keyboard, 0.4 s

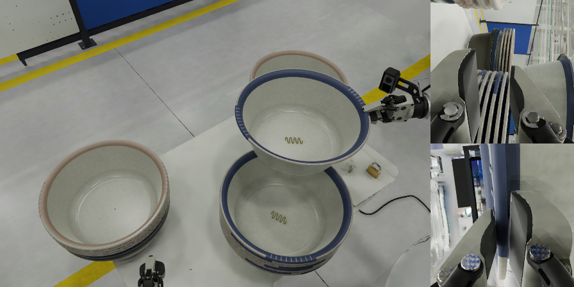R 408 671 644, -99 13 1, 13 99 -1, 9. L -154 826 288, -11 14 98, -2 -99 14, 20. Camera 1043, 0 78 62, 100 0 0

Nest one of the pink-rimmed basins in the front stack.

R> a41 r1 s75 q19 x9 L> a48 f7 w26 q18
